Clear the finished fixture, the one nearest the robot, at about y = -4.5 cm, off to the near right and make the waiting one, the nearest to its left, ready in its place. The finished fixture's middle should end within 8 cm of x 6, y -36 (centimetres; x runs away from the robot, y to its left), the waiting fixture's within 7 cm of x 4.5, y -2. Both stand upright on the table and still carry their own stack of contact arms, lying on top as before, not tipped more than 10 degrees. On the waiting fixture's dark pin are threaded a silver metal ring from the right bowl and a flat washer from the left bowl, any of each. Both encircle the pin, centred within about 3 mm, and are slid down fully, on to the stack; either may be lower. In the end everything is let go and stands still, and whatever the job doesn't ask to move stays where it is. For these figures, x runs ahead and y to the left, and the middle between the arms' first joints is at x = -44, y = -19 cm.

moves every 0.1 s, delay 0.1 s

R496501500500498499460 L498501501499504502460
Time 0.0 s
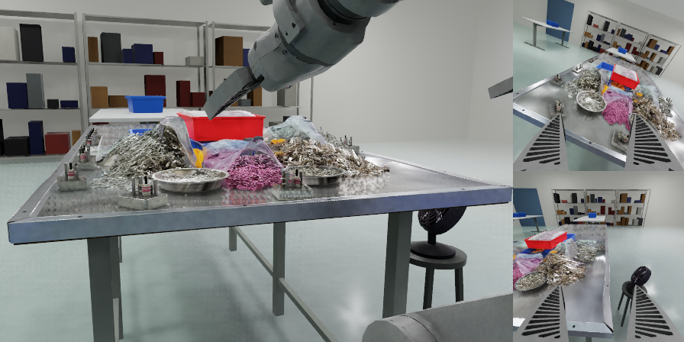C510 R622503459467537587593499536118e659458301 L497503411465539585582469548119e571459266

R493502499499496498460 L496502503498507504460
R489503499498494496479 L495503507497512506478e455514489
R486503500498492496500 L493504508495516507500e441515488
R483503500499491495500 L493505510494518509500
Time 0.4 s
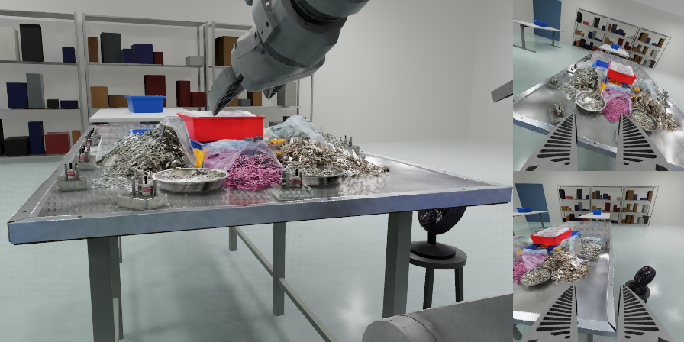C510 R618504459462541583590496543077e662462304 L493504411474541588590478537076e559463264

R481504499498490495500 L494504511495518509500
R481504499498490495500 L492504510496517509500
R481503500498490495500 L492505510495517508500
R480503500498490495500e521526532 L491505509495518508500
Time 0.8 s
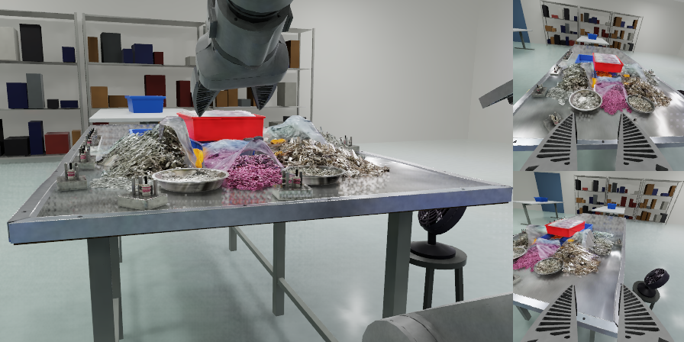C510 R611506458455547576583492555077e669471312 L490506415490545589599492515076e537466264

R479502500499490495500e521526536 L491504509495518509500
R480502500499489494500 L490504508495517510500
R480502499498489494500 L489504508495517510500
R481502500498490495500 L489504508495517509500
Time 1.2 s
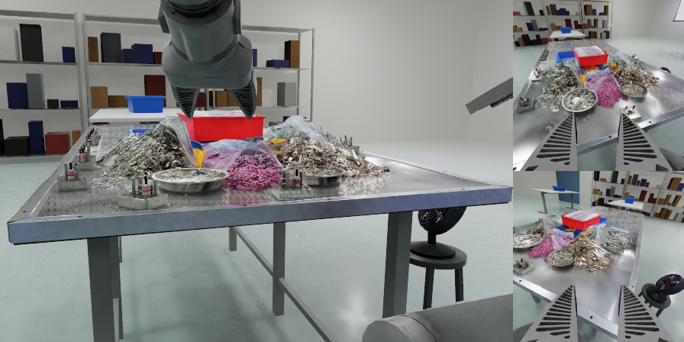C510 R603508457448553567574488566077e676480326 L486509417506551586599505490076e517463267

R481501501499490495500 L488504507494517510500
R481502501499490495500 L487504507494517510500
R481503500498490495500 L488504507495517510500
R481503500498490495500 L487504507495517510500
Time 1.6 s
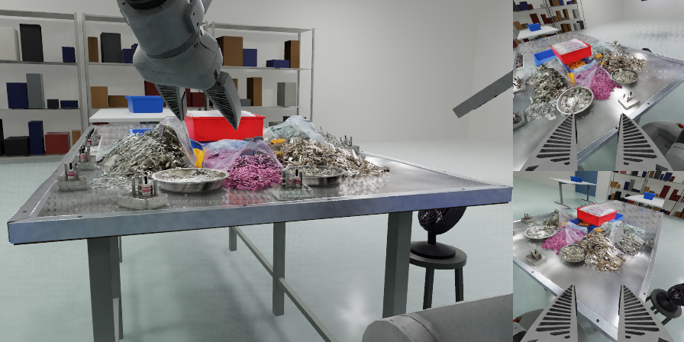C510 R596510457444559558563485576077e680488345 L482511420519559578593516466076e499457274

R481502501498490494500 L488504507495517510500
R482503501498489494500e511504557 L488504508495517510500
R483502502499490494500 L488504507495517509500
R486503505500491493500 L487503507495517509500
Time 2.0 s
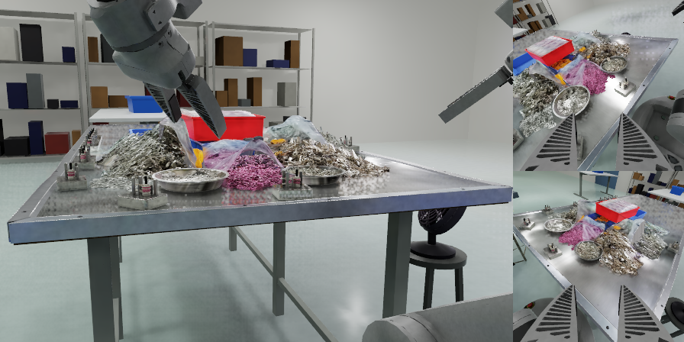C510 R587512455439564546549485586077e685489367 L478514422528568568579523444076e486448285

R486503504499491493500 L486503508495517510500e469466534
R484503508499491492500e515471578 L485502508495517510500e472463536
R479504508499491492500e504472575 L488504506494518510500
R476500513501492493500 L487502507495517510500
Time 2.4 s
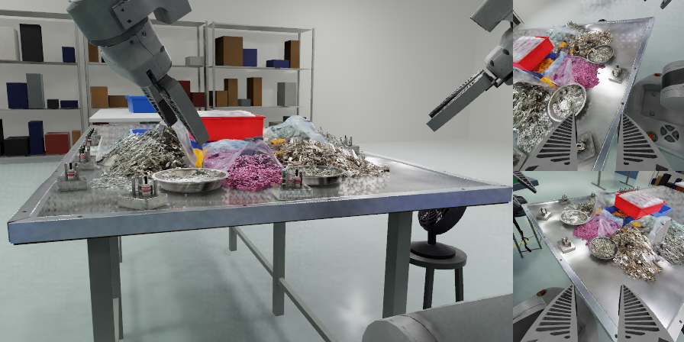C510 R579516452440573533535486593077e689482392 L474517424534577554560527424076e475436299

R472497514501492494500 L486499509495517510500
R471497512501492494500e480476559 L485498509495517510500
R472495515501492495500e477475554 L482495510496517511500
R469493516501492496500 L480493512497517511500e489505533
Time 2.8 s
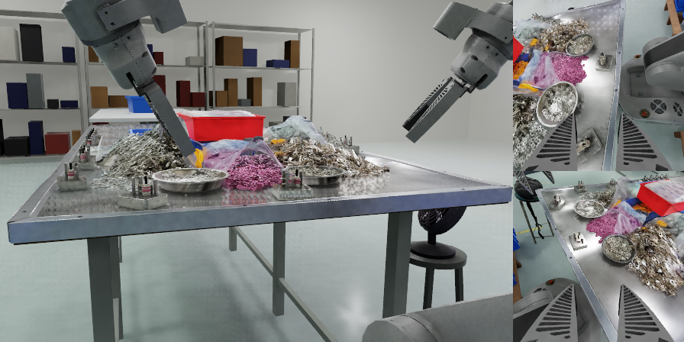C510 R567520451443579523521487597077e682474415 L471522423536585538537524410076e470427315

R467494512500492496500 L479487519498519512500e489526531
R466496508500491495500e466476542 L481485524499521512500e488513540
R466496507499491495500 L483485528498523512500e487493550
R464492509499492497500 L479483527498524514500e488476555
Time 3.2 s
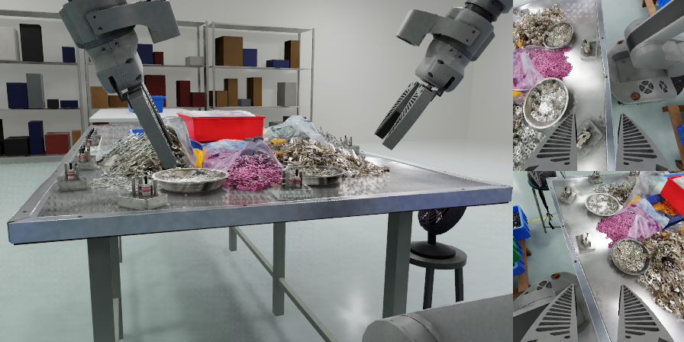C510 R555523452448584512507490599077e669467431 L467526424534591525517521404076e467428326

R465496507499491496500 L474483526497525515500e490467558
R467499504499491495500e462474526 L471482524497526516500e493462562
R466499504499491495500 L469481524496528517500e497460564
R464495507500491496500 L468481523496528517500e502460564
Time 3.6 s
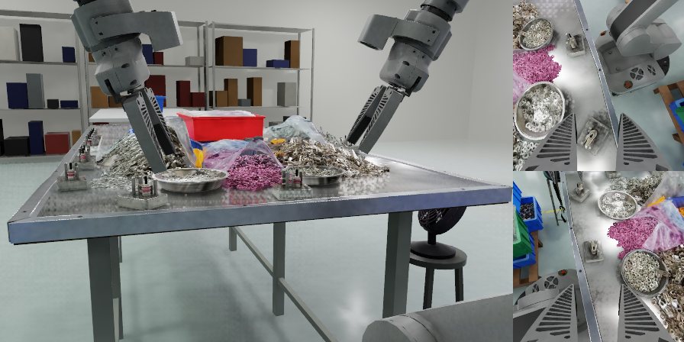C510 R544526452454589502494494600077e655458441 L464529426529595513494515401076e465423341

R467496504499492497500 L468478524497526517500e505464559
R474495503499494498500e476472513 L473476523499519514500e507471543
R479496503500496499500e481472511 L485477525502513508500
R480494504500496499500 L492493512499510505500
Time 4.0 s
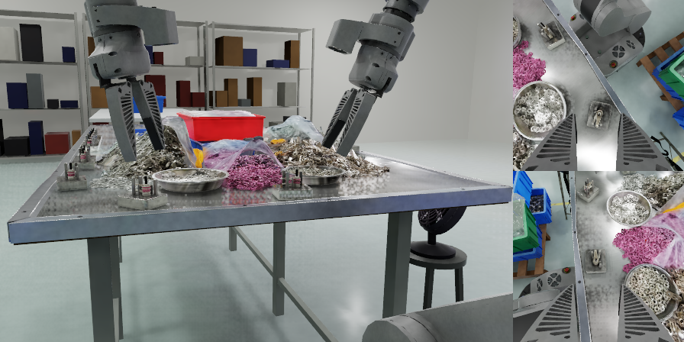C510 R534527452459591497484497599077e644450446 L456524432515599503466509406076e466415357

R483496501499496499500 L494501504497508505500
R486497502500497499500 L495500504498507504500
R491498502e491484504 L497500503499505502500e505491514
R492498501500498500500e494482505 L497501502499504502500e506489513
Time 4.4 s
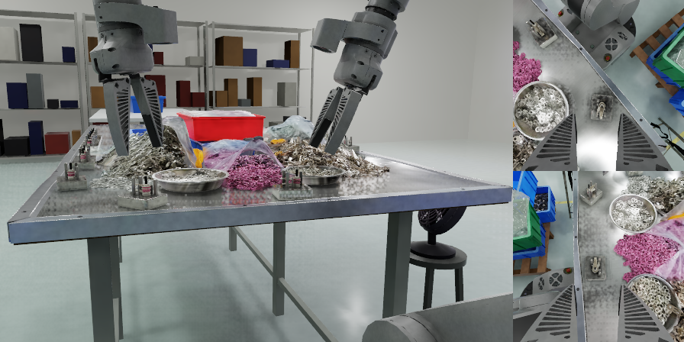C510 R531528451462592493480499598077e638444448 L454526431510599497457502410076e468413363

R490495504 L497494508501503502500
R491496501500498500500 L499495507500503502500
R493499499 L498500503499503502500
R492499502500498499500 L497501501499504502500
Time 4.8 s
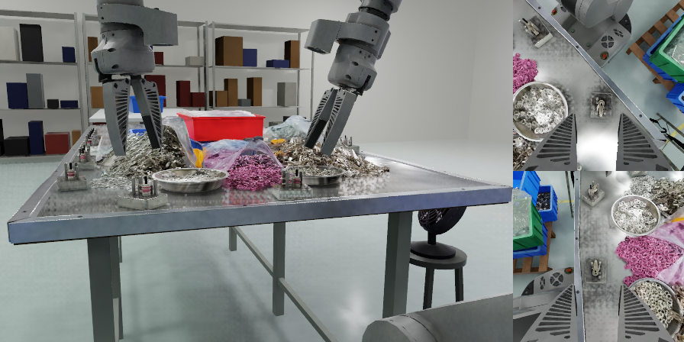C510 R528527452462592492478500598077e636440449 L453525434508600498453502412076e470410367

R494500501e492486502 L497501500499503501500e507490513
R495498501e496488502 Le506490510
R495494503 L499491509
R497497502 L502496505
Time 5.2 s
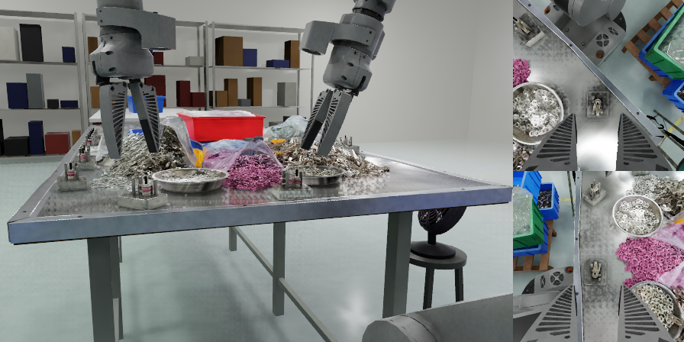C510 R527528452464593491477500597077e634438449 L452526433506600496451500413076e472409370

R497498501 L501499502
R498498500 L501499501
hold
hold
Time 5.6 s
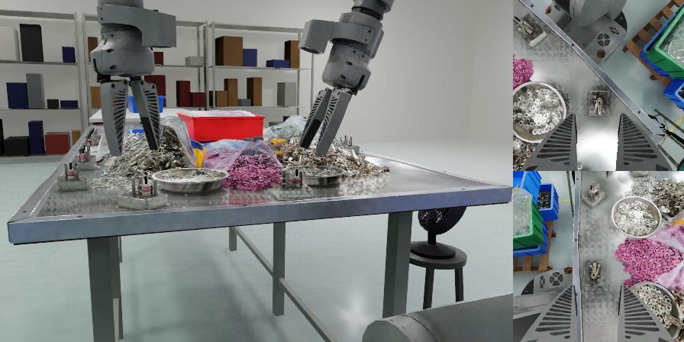C510 R526528452463593491477500597077e633438449 L452525434507600496451500413076e471409370

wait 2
R494508496500502500505 L502510497500500500507
R488517491500503500505 L504520495500499501507
R493516490 L501517493499499501505
R496517491499501499500 L500516494
R495518495 L500518495e503501507
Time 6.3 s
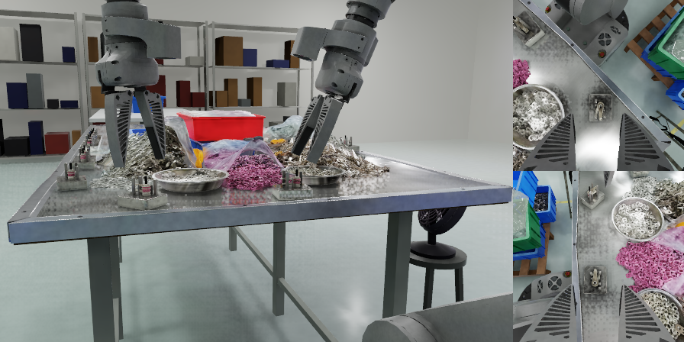C510 R522532451462592493480499598080e630441448 L454531433507600497452501412083e471410369

R495518493e493504497 L500518495e504500508
R496513495500501500500e495500499 L499506503
R495507498 L499506502
R496507500 L498509499
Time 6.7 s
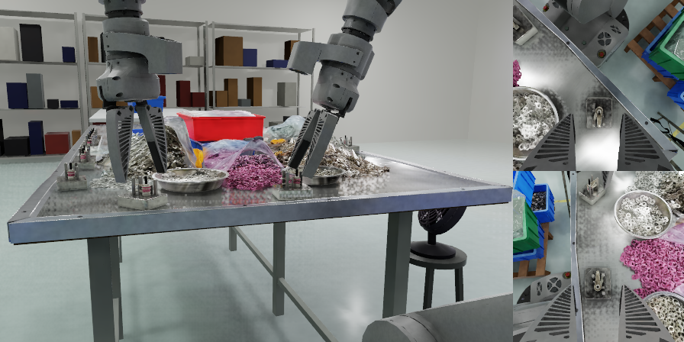C510 R520537449462592493481499598080e628443447 L454536432507600497452501413083e472411371

R497509499 L498510498
R499509498 L498509498
R499509498 L498508498
R499509499 L497507497
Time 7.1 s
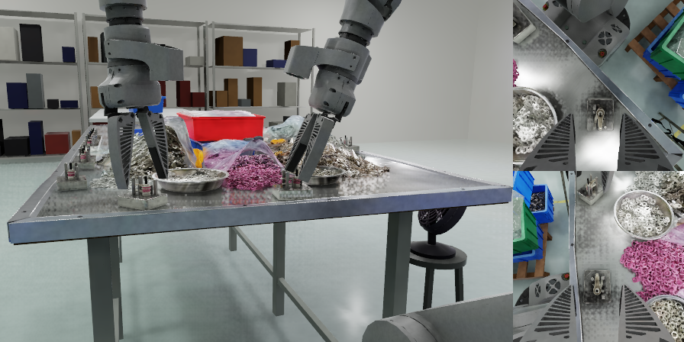C510 R519539449462592493481499598080e627444447 L455539432507600497452501413083e472412372

R499509499 L497507497e503499506
R499508499 L497507498e504499507
R500506498 L498500504
R501504498 L499500502
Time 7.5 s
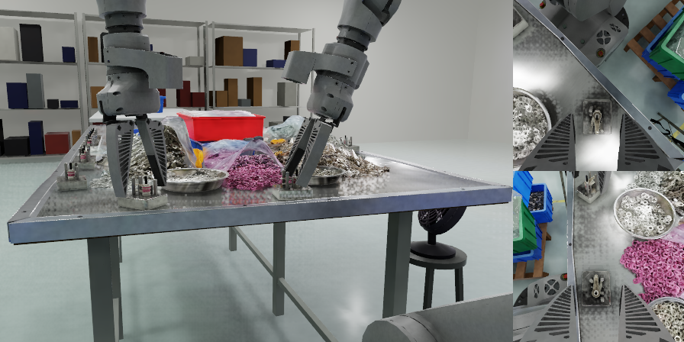C510 R518541449462592493481499598080e626444446 L454541431507600496451500413083e473412373

R501503499
R501503499
R501503499
R501502499
hold
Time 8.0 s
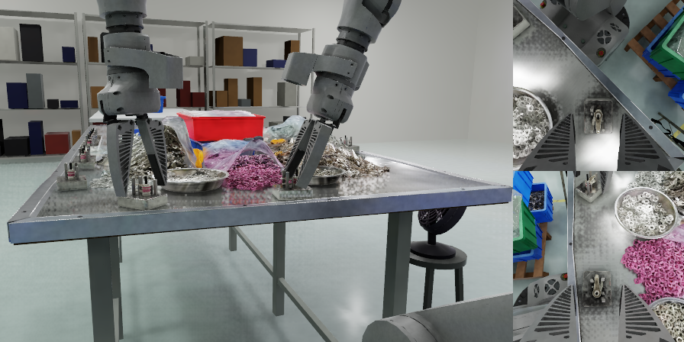C510 R518542448462592493481499598080e626445446 L454541431507600496452500412083e473412374

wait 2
R499505499 L500505500
R498510498 L501510499
R497511498 L500511497
R497509499 L500510497
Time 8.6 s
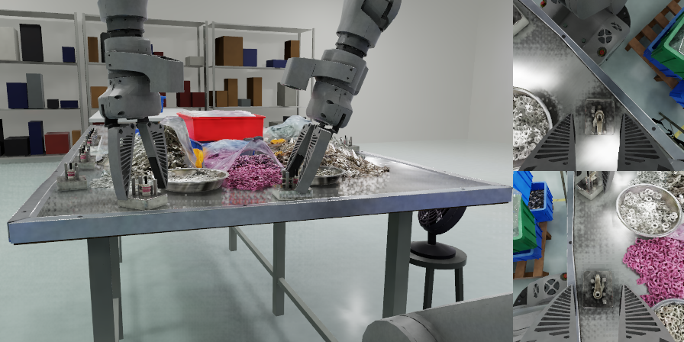C510 R518545448462592493481499598080e626446445 L455544432507600497452500412083e473413374

R498505499500500500460 L500507498499500500460
R499501499500500500460 L499503498499500500460
R500500500500500500460 L500501499500500500460
R500500500500500500460 L501501499500500500460
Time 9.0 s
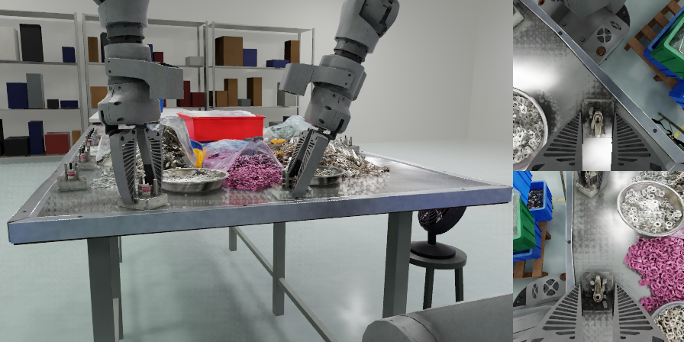C510 R517546448462592493481499598055e625447445 L454545431506600496452500412053e474414375

R500500500500500500460 L501501499500500500460
R500500500500500500460 L501501499500500500460
R500489500 L503487499
R501479500 L504474500
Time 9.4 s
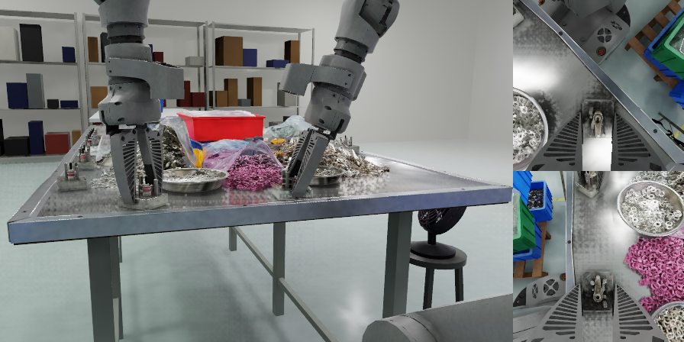C510 R517546447462592493481499598055e626446446 L455544430506600496452499413053e473412373

R512474508 L512474506501494500490
R524476516 L520482509501487500490
R520485513 L515490505500490500490
R521492513 L515495505500490500490
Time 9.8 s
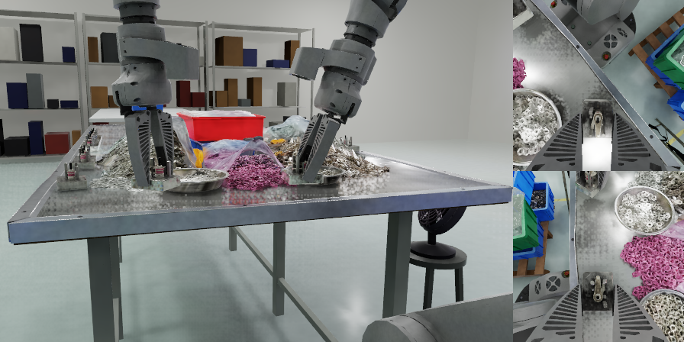C510 R524538451462592494481499598055e632443448 L461537433506600497462500408053e471408369

R528495514 L522498507500487500490
R526496517 L522498507500489500490
R525495518 L522498506500488500490
R528495518 L525499507500486500490e502490501
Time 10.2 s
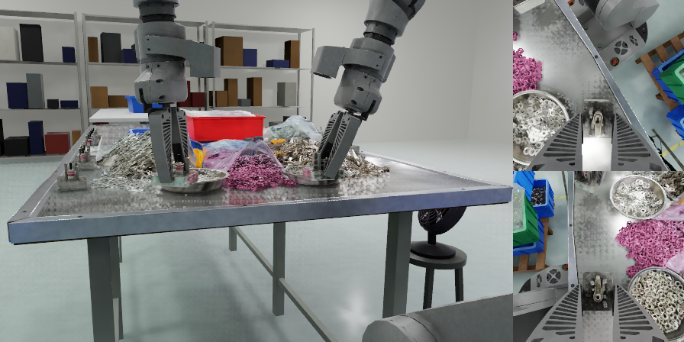C510 R535538454463593493480500598055e642440449 L469537436507600498478500402053e471406367

R525495517 L522498506500488500490e503490503
R525494517 L522495511501489500490
R528494518 L526496511501487500490
R525495518 L523498508500489500490
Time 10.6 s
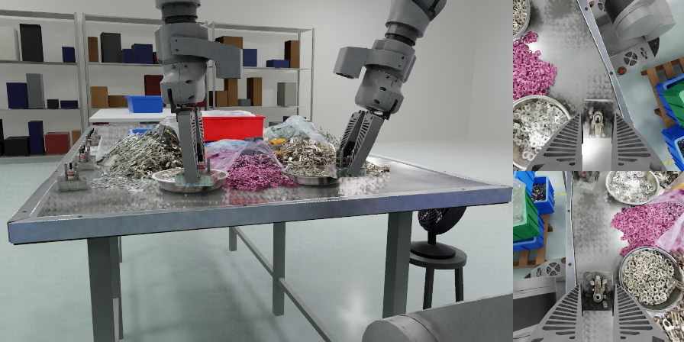C510 R547538460463593492480500598055e652438449 L479537438507600499498499400053e472403368

R525494517e525500496 L523498509501489500490
R528495517e528501494 L527498509501487500490
R527498514 L524498507500489500490
R527498514 L523499507500489500490
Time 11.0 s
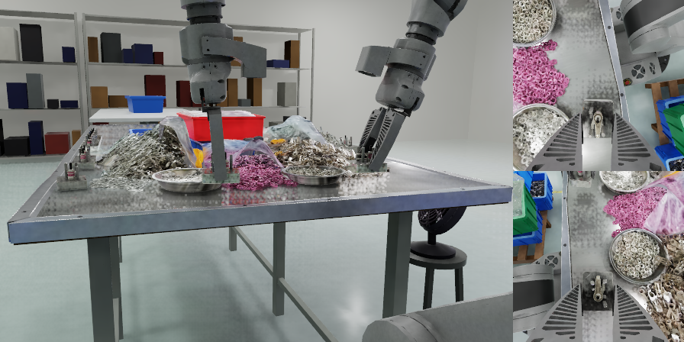C510 R558538465463593493481500598055e663437447 L488536441507600501514500401053e473402370

R529496517 L526500508500486500490
R524495517 L524500506499489500490
R524495516 L524501505499489500490
R528495517 L527501507500487500490
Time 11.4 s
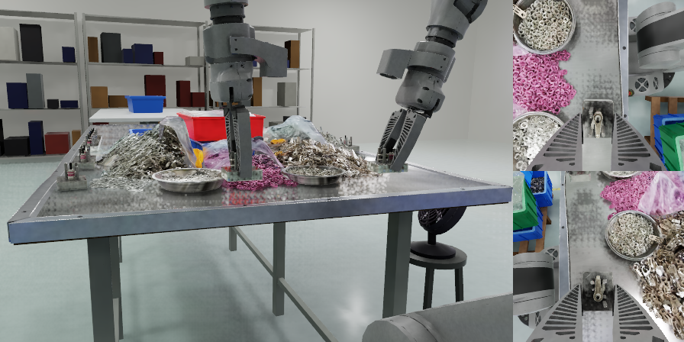C510 R569538470463593492480500598055e672436444 L497536445507600502532500405053e475403374

R525495517 L523501504500489500490
R521498515e516504491 L519505502499489500490
R519502514e513506491 L518506503499489500490
R518508509 L516507502499491500490
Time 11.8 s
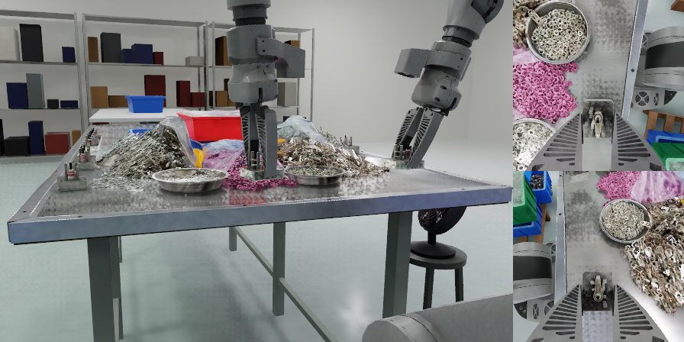C510 R579538476463593493481499598055e678436441 L506537447507600504548500412053e477405378

R510509505 L509511501500495500490
R503508502 L504513500
R501508501 L504511499
R500507502 L504508501
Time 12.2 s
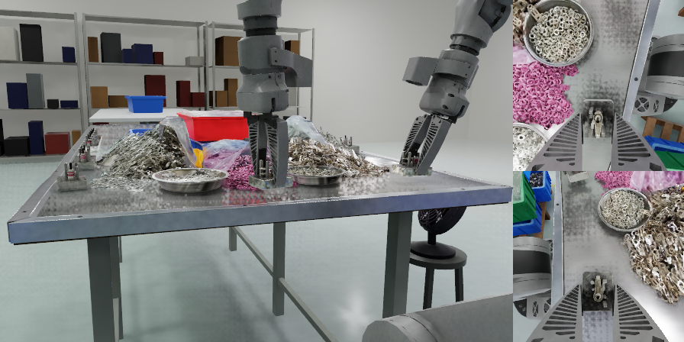C510 R582542476463592493481500598055e680438439 L508541447506600504552500414053e478408381

R499505502 L503507501
R499504502 L503506501
R499503503 L504504502
R499503502 L503503502
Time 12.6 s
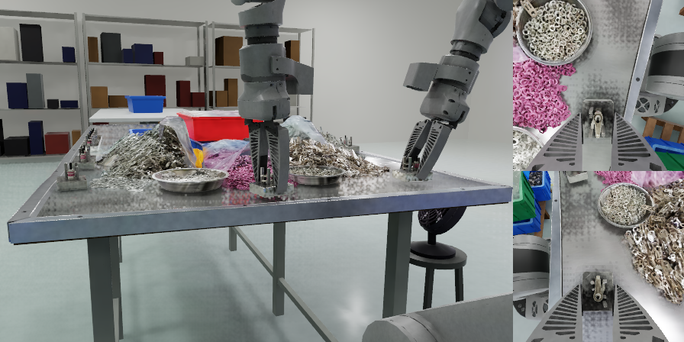C510 R582544477463592493481500598055e680439439 L508544447506600504552500415053e478410382

R498503502 L503503502
R499503502 L502503501
R499502502 L502502501
R498501502 L502501502
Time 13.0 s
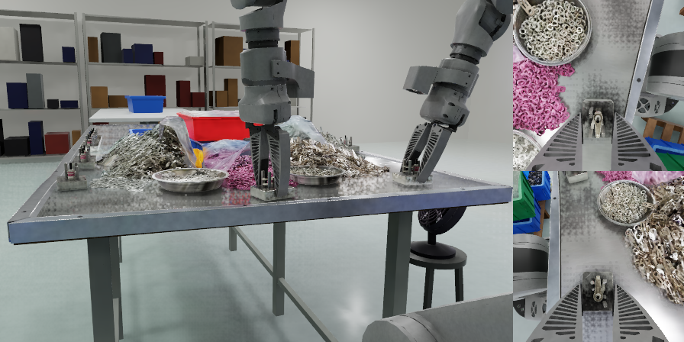C510 R583546477463592493481500598055e679439439 L509545447506600504552500415053e479410382

R498499502 L502500502
R498499502501500500516 L502500501500500500517
R499499502501500500516 L502500501500500500517
R499499502501500500515 L501500501500500500516
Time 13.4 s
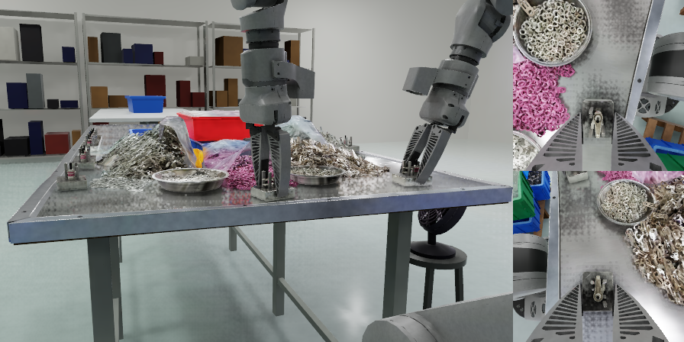C510 R582546477463592493481500598065e679440439 L509545448506600504552500414065e479410382

R500499502500500500505
hold
hold
hold
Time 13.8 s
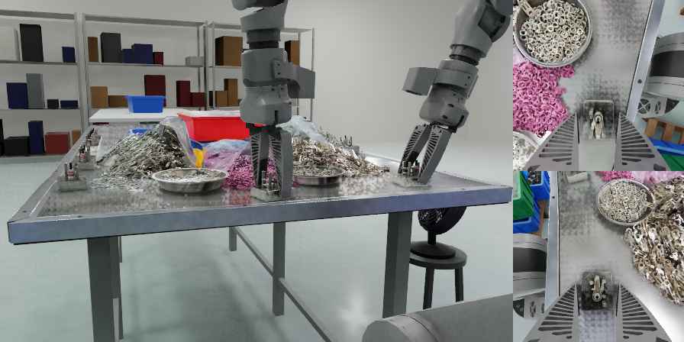C510 R582546477463592493481500598068e679439439 L509545448506600504552500415068e479409382

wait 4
R500491500 L500489499
R500482500 L500477499
R502473501 L500464503
R503468501 L500457505
R508469501 L502476519498499503460
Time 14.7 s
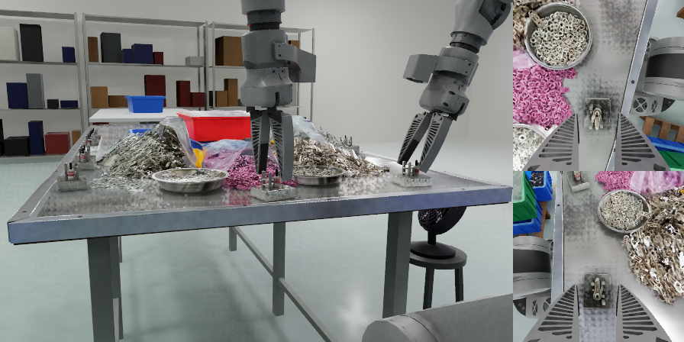C510 R582536477463592493480499598068e681436439 L509534448506600503552500415068e481406384

R513473501 L503497531496497507460
R512481501 L506506527496498507463
R514487502 L508510522496498505487
R517490501 L505512521496498505495
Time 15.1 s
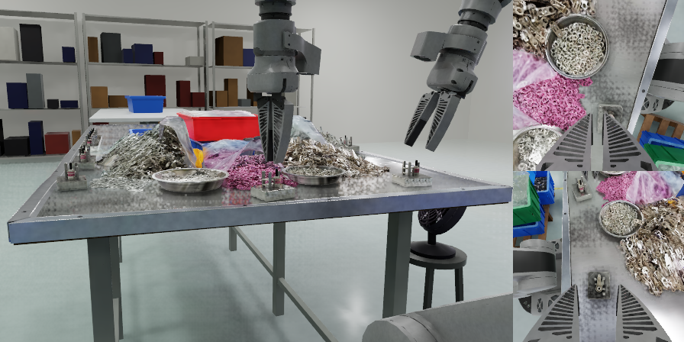C510 R586528477462592493480500598068e684432437 L511534459498600498556500417011e492404394

R517492501 L504512519497499505500
R514494500 L504509516497499504500
R509496500 L502506511498500503500
R507497500 L502505510499500502500
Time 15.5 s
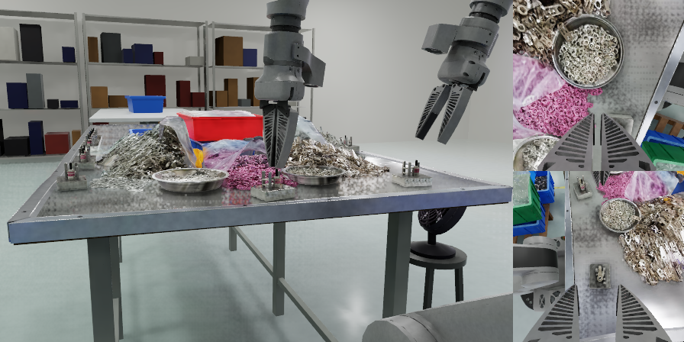C510 R591525477463592493481499598068e688431435 L512537465493600494558499419011e503408402

R507497500 L501505508499500502500
R507497499 L501505508
R505498499 L501504507499500502500
R505499499 L500503505e517502507
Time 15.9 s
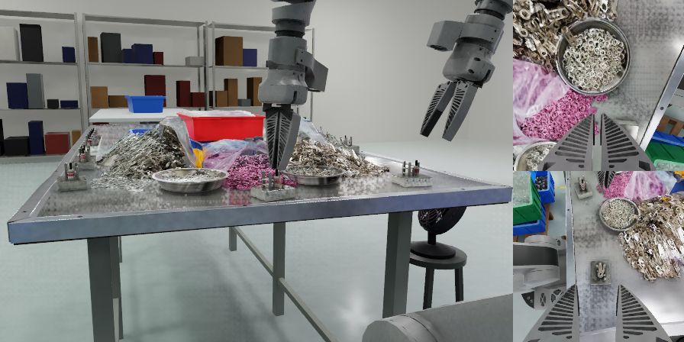C510 R594524477463592493481499598068e690431433 L512539468491599493559500419011e509410405

R505499499 L501503505
R505499499 L501500509500501501500
R504498499 L500501508499500502500
R503499499 L500502504
